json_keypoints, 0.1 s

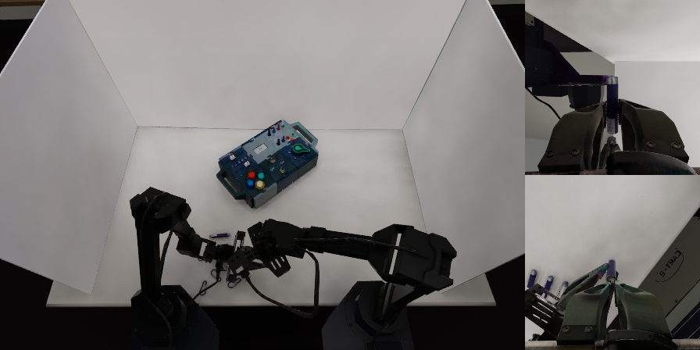R 142 1 164, 0 1 -100, -87 -49 -1, 2. L 145 12 107, -17 -95 -26, 98 -17 -1, 12. Camera -127 5 1078, 51 0 -86, -3 -100 -2
{"right": {"points": [142.1, 0.1, 284.1, 152.2, 6.3, 164.2, 132.6, -4.6, 164.1]}, "left": {"points": [165.3, 126.3, 138.3, 160.2, 9.5, 106.8, 129.0, 15.1, 107.2]}}

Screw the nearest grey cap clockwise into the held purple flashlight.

{"right": {"points": [142.1, 1.2, 276.9, 151.3, 6.6, 156.9, 133.8, -3.1, 156.8]}, "left": {"points": [165.1, 126.0, 138.2, 154.0, 10.3, 106.8, 134.4, 13.9, 107.1]}}
